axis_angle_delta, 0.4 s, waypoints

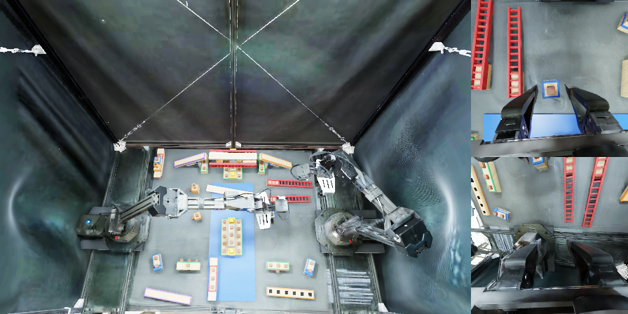R 125 -348 204, -23 8 -97, 97 -3 -23, 46. L 60 -172 55, 4 -50 -87, -100 -7 0, 53. Camera -248 -11 1233, 45 0 -89, 1 -100 1

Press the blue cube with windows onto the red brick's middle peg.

right position: 0.0 0.0 0.0; rotation: -0.19 0.36 0.92 0.1; gripper: 4.5
left position: 0.1 0.0 -0.1; rotation: -1.00 -0.06 0.06 0.2; gripper: 1.3
